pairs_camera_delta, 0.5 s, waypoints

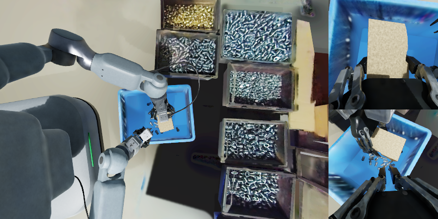R -66 107 903, 41 -27 87, 65 76 -7, 13. L 0 47 962, 12 48 87, -97 24 0, 80. Camera 1058, 0 -8 -100

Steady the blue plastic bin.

R: position x=-22 y=-25 z=+65 rotation rx=+0.4 ry=+1.2 rz=+17.7 grip=-1 | L: position x=+25 y=-8 z=+6 rotation rx=-3.1 ry=-13.1 rz=+0.7 grip=-4
